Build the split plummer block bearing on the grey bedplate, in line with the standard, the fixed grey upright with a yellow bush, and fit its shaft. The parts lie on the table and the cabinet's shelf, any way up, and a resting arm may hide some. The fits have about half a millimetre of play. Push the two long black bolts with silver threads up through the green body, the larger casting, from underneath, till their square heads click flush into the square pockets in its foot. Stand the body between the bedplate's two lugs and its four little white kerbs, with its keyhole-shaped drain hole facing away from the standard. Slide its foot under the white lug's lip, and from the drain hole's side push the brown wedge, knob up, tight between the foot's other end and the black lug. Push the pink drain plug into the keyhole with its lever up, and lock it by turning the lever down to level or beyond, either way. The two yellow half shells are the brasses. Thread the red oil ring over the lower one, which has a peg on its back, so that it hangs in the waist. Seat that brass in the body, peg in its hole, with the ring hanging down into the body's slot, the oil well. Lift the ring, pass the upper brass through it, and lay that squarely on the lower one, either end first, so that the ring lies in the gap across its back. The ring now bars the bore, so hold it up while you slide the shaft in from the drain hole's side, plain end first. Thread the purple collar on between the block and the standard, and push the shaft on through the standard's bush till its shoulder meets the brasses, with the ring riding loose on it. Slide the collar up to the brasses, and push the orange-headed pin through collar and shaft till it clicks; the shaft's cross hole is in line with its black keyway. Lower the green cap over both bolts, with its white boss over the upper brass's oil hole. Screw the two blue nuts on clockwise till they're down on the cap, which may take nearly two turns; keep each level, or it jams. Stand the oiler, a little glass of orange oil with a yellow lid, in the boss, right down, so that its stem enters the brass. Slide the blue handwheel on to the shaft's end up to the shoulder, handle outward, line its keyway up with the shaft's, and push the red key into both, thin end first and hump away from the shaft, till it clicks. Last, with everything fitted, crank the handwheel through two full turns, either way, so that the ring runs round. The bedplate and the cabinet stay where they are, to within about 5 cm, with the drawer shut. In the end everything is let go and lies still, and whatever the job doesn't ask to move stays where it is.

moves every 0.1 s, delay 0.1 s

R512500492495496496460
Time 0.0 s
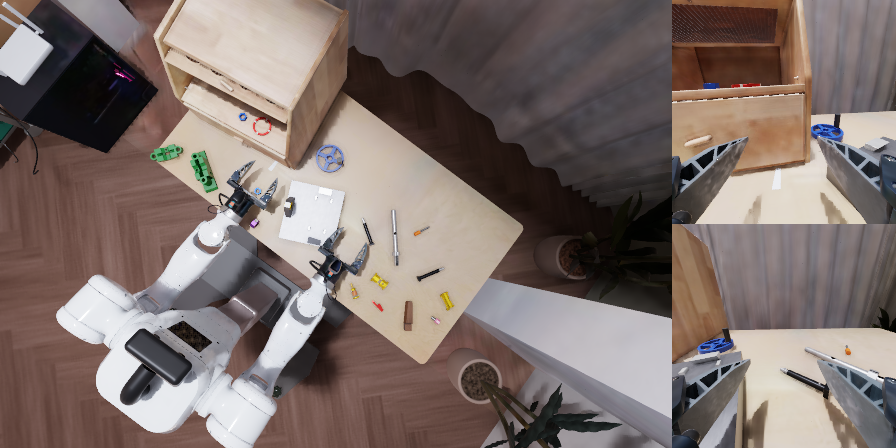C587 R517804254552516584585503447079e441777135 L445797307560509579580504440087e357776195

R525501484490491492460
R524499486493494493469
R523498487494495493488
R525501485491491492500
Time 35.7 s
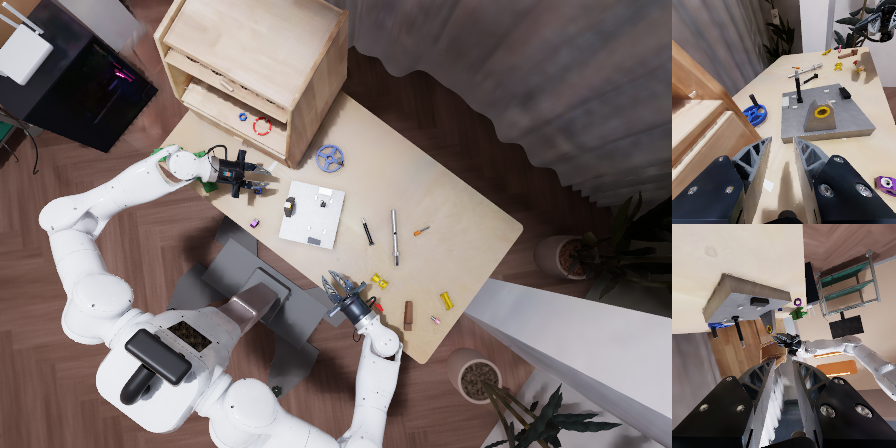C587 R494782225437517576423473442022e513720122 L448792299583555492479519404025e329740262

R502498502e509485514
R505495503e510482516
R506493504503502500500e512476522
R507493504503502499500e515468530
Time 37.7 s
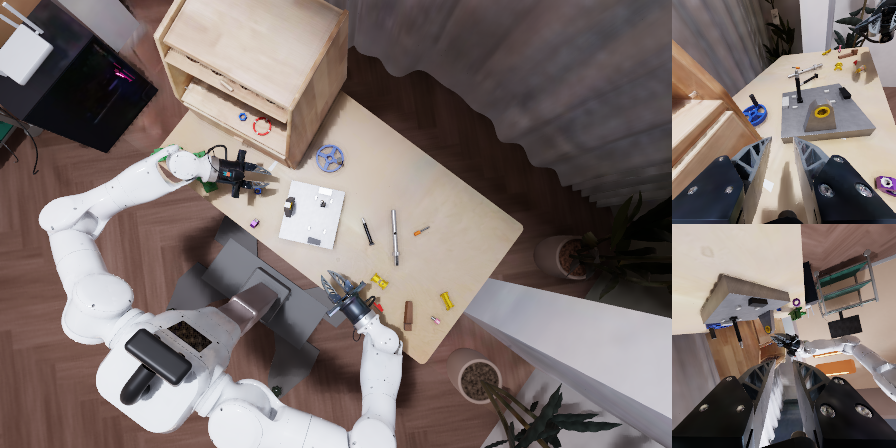C587 R494781226437516576423474442022e520708135 L448792299583555492479519404025e329740262

R502498501
hold
hold
R506505507494501495519
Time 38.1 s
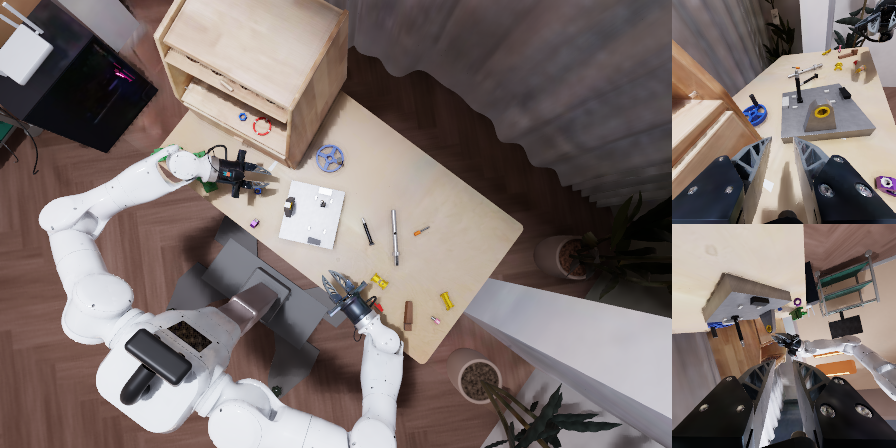C587 R495782226438519576422474443026e520706135 L448792299583555492479519404025e329740262

R511510514487501491519
R513508518487501490510
R513508518487500489500
R512509517487500489500
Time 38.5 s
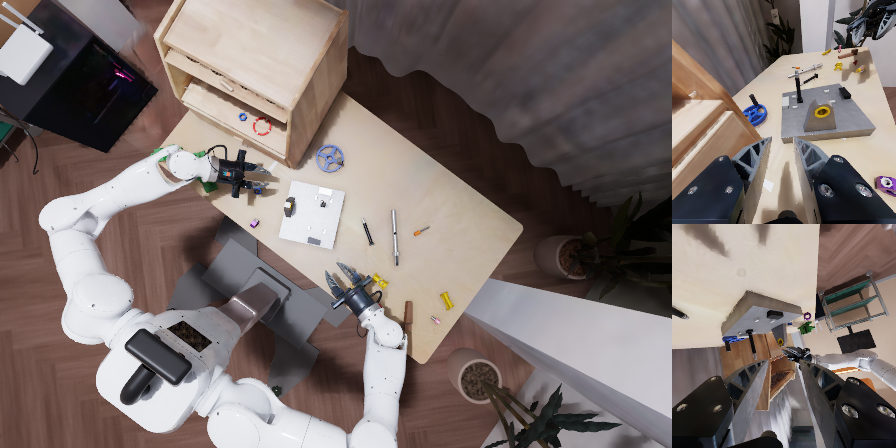C587 R500786232443541571418474449040e520703137 L448792299583555492479519404025e329740262

R513509518487500489500
R512510517487500490500
R513510518487500489500
R514510518486501489500
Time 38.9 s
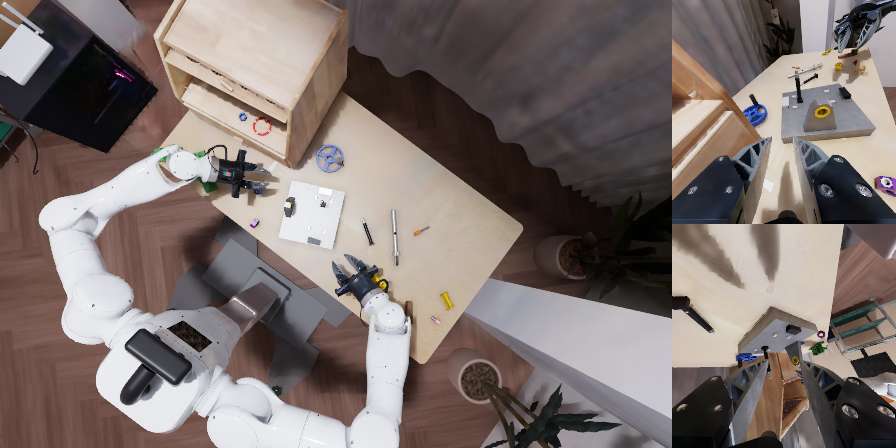C587 R507792240453565560413478456040e521696148 L448792299583555492479519404025e329740262

R514508519487500490500
R514509519487500490500
R514510519486501489500
R513511517486500489500
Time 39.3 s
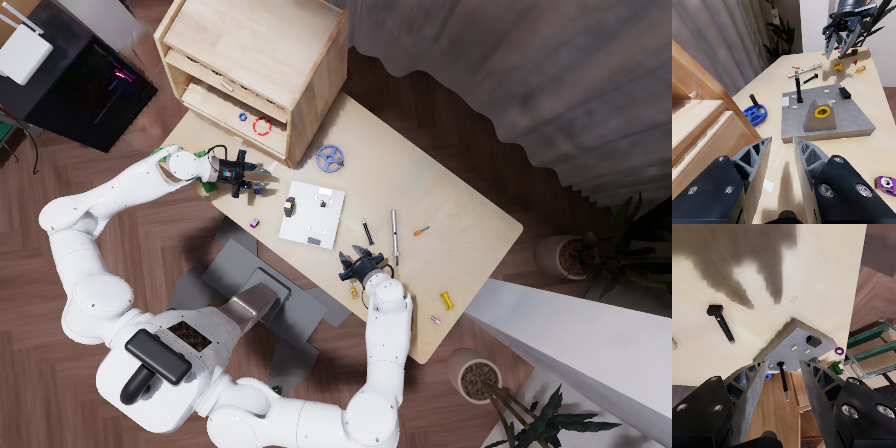C587 R512796246463581547410482460040e520691160 L448792299583555492479519404025e329740262

R514511518487500489500
R514511518487501489500
R514511518486501490500
R514511518486500490500
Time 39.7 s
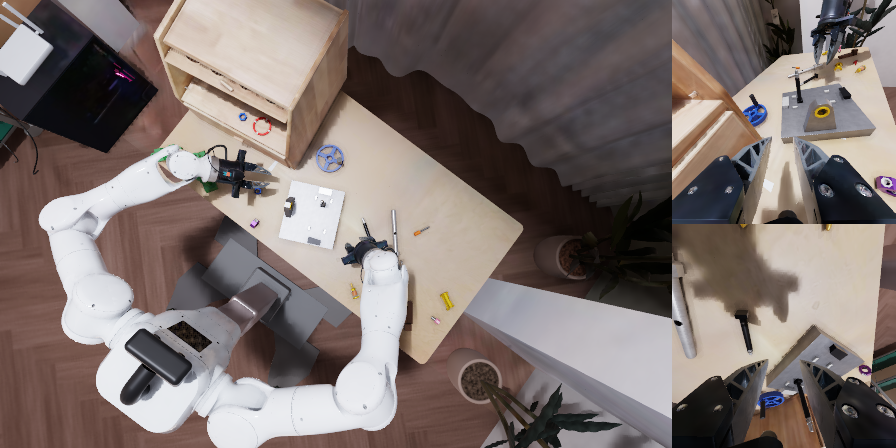C587 R518800253477593529407488465040e516689176 L448792299583555492479519404025e329740262

R514511518487500490500
R508506511493500494500
R507506510493500495500
R509508509490501494500
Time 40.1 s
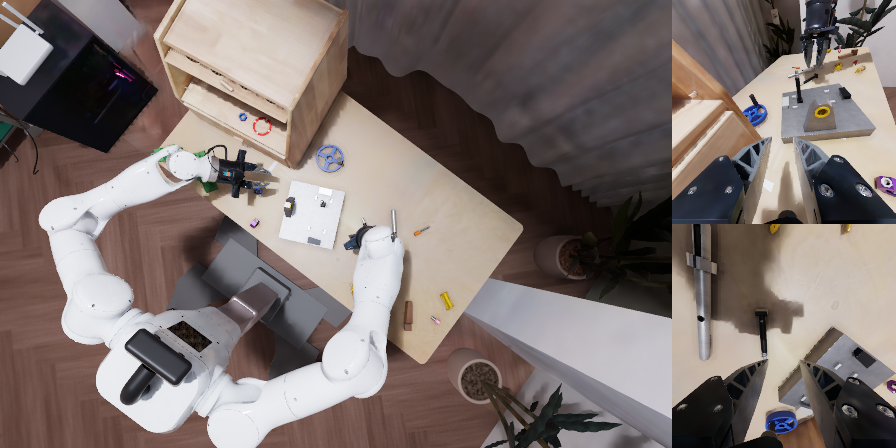C587 R522803258488598514406493466040e510691190 L448792299583555492479519404025e329740262

R508507512492500493500
R506504506496501496500
R505504503496500497500
R505504504495500497500
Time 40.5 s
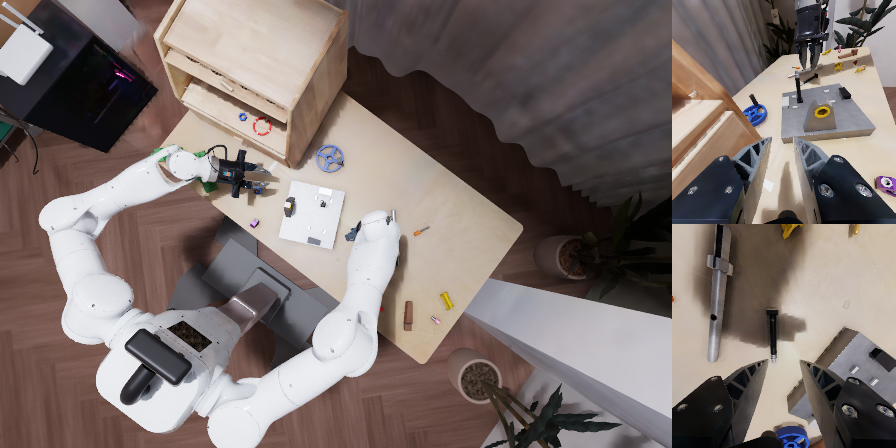C587 R525805262495600506406497467040e506694198 L448792299583555492479519404025e329740262

R504504505495500496500
R505504504496501496500
R505505504496500497500
R505505504495500497500
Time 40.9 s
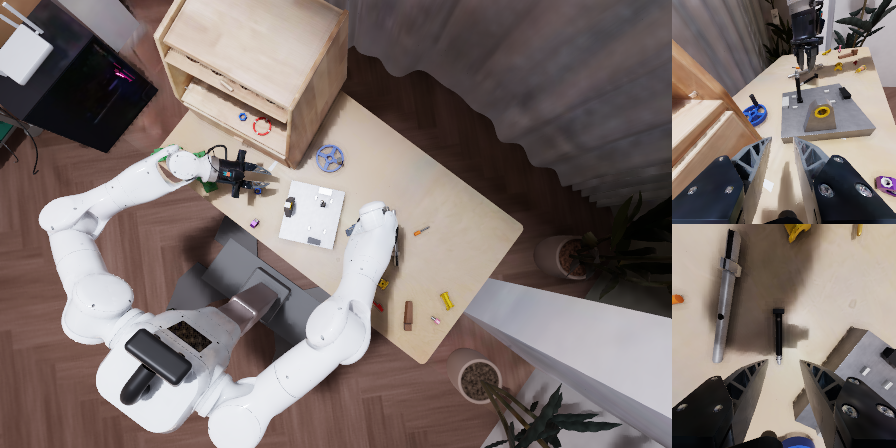C587 R526807264500600499405499468040e502698203 L448792299583555492479519404025e329740262

R505503503496500497500
R503502502
R502501499
hold
